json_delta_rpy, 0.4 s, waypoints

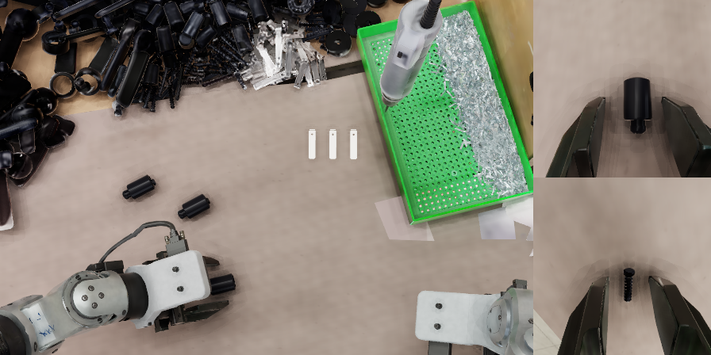R 172 -188 13, -1 0 -100, 100 -9 -1, 27. L 203 120 13, 20 -69 -69, -96 -29 2, 41. Camera 142 8 852, 22 7 -97, 6 -100 -6

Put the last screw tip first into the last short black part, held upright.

{"right": {"position": {"x": 0.1, "y": -0.1, "z": 0.1}, "grip": 0.32}, "left": {"position": {"x": 1.6, "y": -3.1, "z": 5.6}, "rotation": {"roll": 11.2, "pitch": 3.2, "yaw": 0.1}, "grip": 0.52}}
